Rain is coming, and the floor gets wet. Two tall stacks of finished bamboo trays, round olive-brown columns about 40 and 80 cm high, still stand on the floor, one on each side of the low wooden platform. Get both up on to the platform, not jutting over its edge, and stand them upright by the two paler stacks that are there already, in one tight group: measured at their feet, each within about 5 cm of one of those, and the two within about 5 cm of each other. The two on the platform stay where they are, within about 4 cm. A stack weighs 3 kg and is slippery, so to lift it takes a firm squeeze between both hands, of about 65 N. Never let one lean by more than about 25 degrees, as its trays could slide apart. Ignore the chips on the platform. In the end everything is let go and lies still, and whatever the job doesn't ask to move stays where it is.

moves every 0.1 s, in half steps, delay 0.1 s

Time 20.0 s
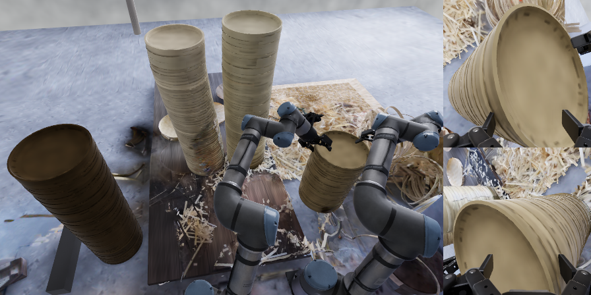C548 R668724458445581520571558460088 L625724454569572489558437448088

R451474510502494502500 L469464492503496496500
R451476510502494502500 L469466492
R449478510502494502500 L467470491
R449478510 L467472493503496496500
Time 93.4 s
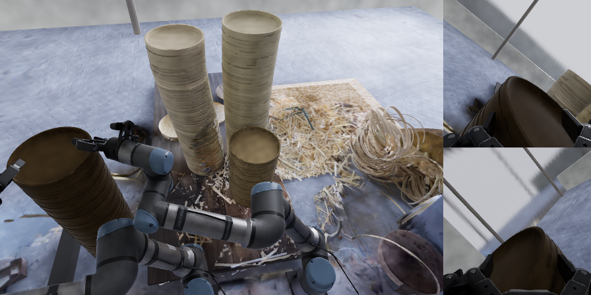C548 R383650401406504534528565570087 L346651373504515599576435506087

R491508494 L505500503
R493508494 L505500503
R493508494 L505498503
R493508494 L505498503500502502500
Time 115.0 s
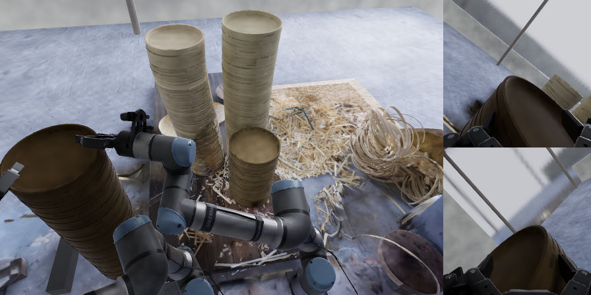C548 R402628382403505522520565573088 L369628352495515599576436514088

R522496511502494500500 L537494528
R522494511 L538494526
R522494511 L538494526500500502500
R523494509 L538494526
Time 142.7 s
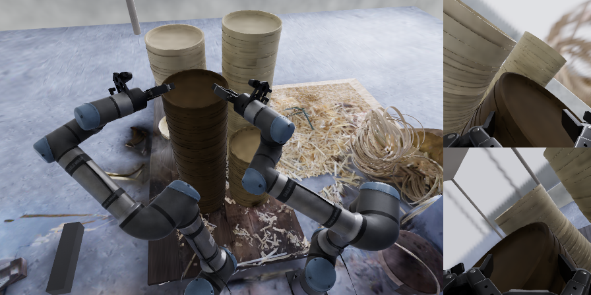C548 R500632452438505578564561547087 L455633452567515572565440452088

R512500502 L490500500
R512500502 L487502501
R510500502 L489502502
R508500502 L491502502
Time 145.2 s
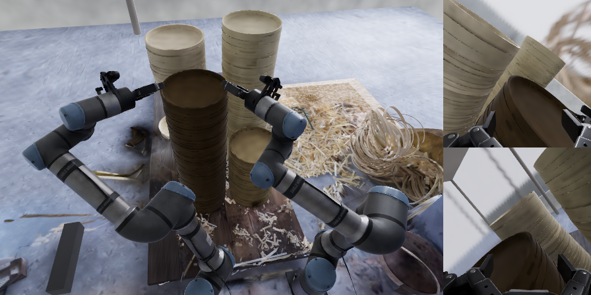C548 R509630455438505578564561547087 L446630448568515572564440452088

R546490514 L469490473
R546490514 L471490472
R548490514 L471492472
R548490514 L472492470
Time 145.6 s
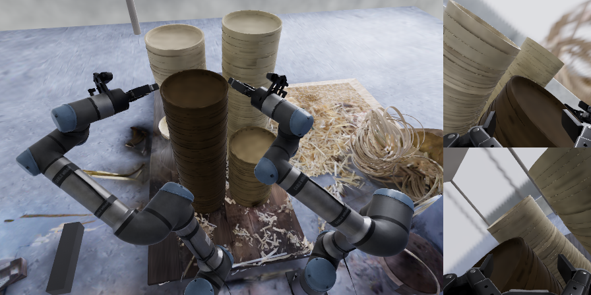C548 R515629457438505578564561547087 L442629445568515572564440452088

R549490512 L472492470
R549490512 L472492470
R549490512 L472492470
R545490511 L473492472
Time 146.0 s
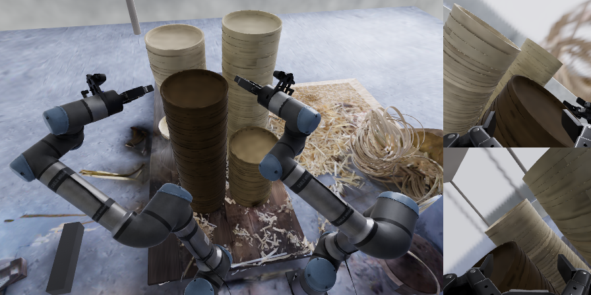C548 R520628458438505578564561547087 L439628442568515572564440452088

R535492509 L480494478
R533494507 L484494480
R529494506 L486494481
R529494506 L486494481
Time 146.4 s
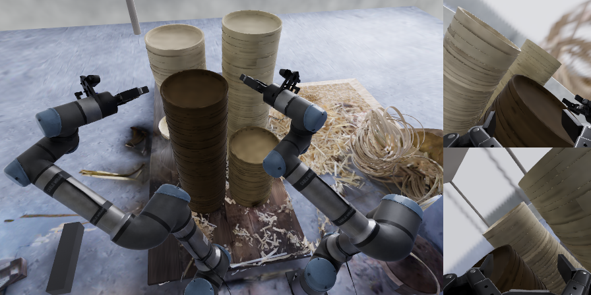C548 R525627460438505578564561547087 L435628439568515572564440452088

R529494506 L488494481
R527494506 L487496483
R525494505 L489496483
R524494505 L491496486
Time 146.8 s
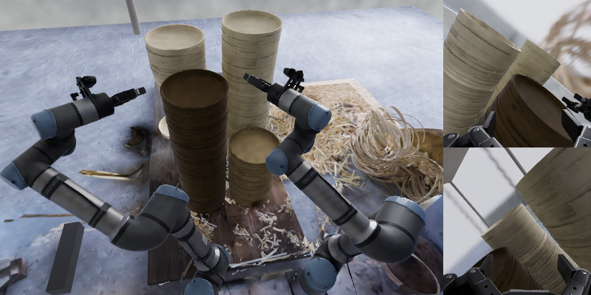C548 R528627461438505578564561547087 L433627437568515572564440452088

R522494504 L491496486
R520494502 L492496488
R518494502 L494496489
R516494501 L494496491
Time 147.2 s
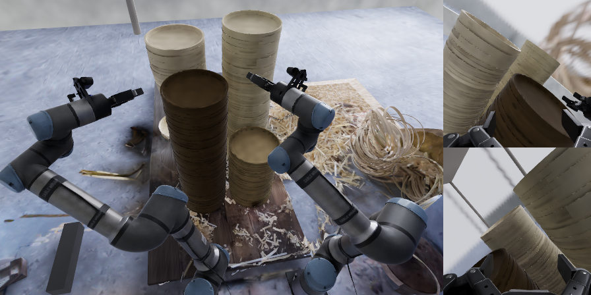C548 R531626461438505578564561547087 L432627435568515572564440452088

R514496501 L496496491
R514496503 L496496491
R512496502 L497496493
R512496502 L497498493
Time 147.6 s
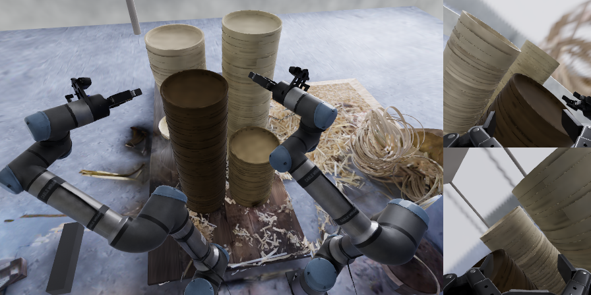C548 R533626462438505578564561547087 L431627434568515572564440452088

R510496502 L497498493
R510496502 L497498493
R510496500 L497498493
R508496500 L497498495
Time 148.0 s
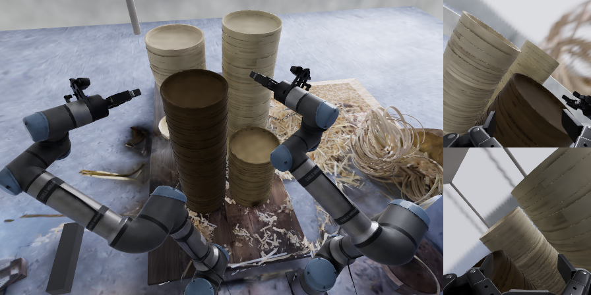C548 R534626462438505578564561547087 L430627434568515572564440452088

R508498500 L497498495
R508496500 L497498495
R510496502 L497498495
R510498502 L497498495
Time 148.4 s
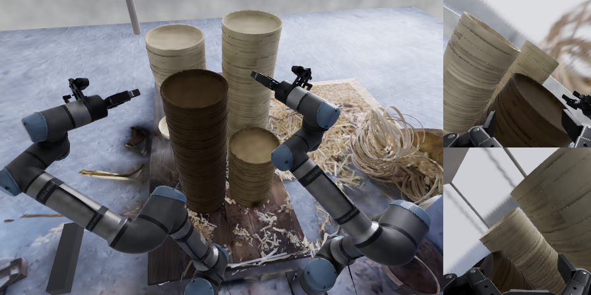C548 R535626462438505578564561547087 L430626433568515572564440452088

R510496502 L497498495
R506498501 L497498495
R504498501
hold
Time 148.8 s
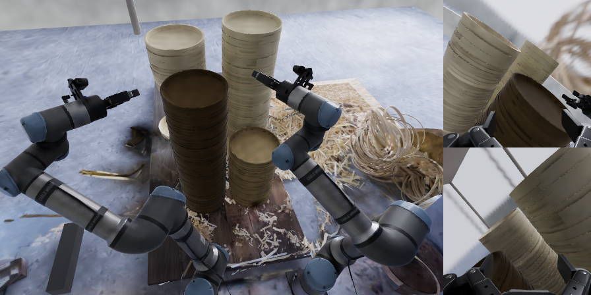C548 R536625462438505578564561547087 L429626433568515572564440452088

hold
hold
hold
hold
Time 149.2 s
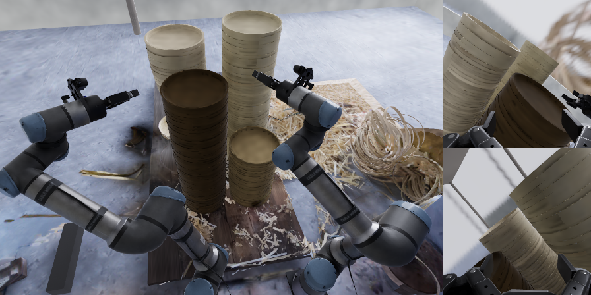C548 R536625462438505578564561547087 L429626432568515572564440452088

hold
hold
hold
hold
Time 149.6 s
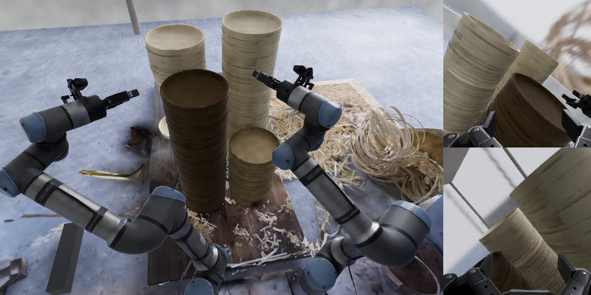C548 R536625462438505578564561547087 L429626432568515572564440452088

hold
hold
hold
hold
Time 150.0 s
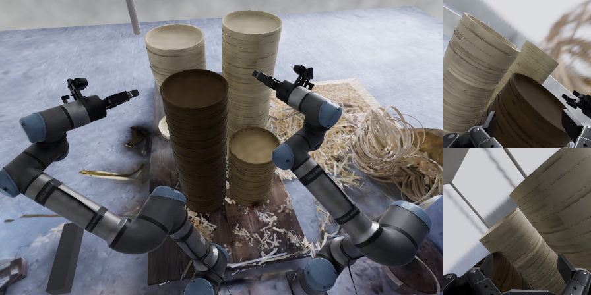C548 R536625462438505578564561547087 L429626432568515572564440452088

done
